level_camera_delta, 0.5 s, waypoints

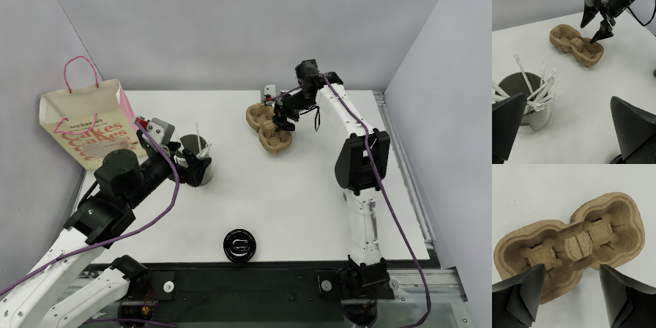R 109 736 624, -67 72 16, -3 -25 97, 63. L -130 564 374, 53 16 83, 85 -15 -51, 95. Camera 854, 1 86 52, 100 -1 0

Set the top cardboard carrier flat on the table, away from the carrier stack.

R497510503499498501501 L500500500
